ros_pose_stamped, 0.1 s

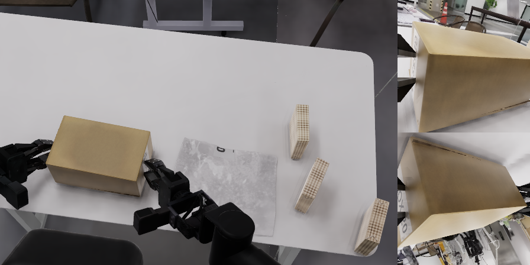R 447 37 63, 62 71 -35, 50 -1 87, 27. L 446 291 67, 70 -57 -43, -51 2 -86, 27. Camera -26 -171 1201, 46 9 -88, 19 -98 0
right_pose: {position: {x: 0.4475, y: 0.0369, z: 0.0631}, orientation: {x: 0.432, y: 0.698, z: 0.564, w: 0.094}}
right_gripper: {position: 0.0270}
left_pose: {position: {x: 0.4457, y: 0.2915, z: 0.0668}, orientation: {x: -0.480, y: 0.696, z: -0.512, w: 0.153}}
left_gripper: {position: 0.0269}

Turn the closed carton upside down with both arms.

right_pose: {position: {x: 0.4406, y: 0.0473, z: 0.0650}, orientation: {x: 0.427, y: 0.697, z: 0.570, w: 0.085}}
right_gripper: {position: 0.0264}
left_pose: {position: {x: 0.4437, y: 0.2807, z: 0.0679}, orientation: {x: -0.469, y: 0.697, z: -0.522, w: 0.147}}
left_gripper: {position: 0.0265}
